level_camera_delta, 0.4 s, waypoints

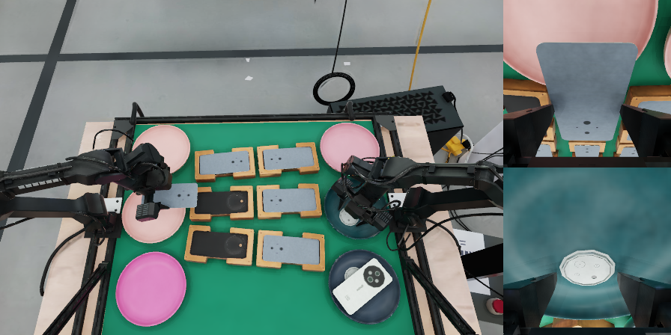R 286 970 289, -30 91 -28, 69 0 -73, 66. L -266 886 328, 43 90 0, -3 1 100, 73. Camera 989, -2 91 42, 100 2 0

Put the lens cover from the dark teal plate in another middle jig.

R499501500500500500499 L500500500500500500460
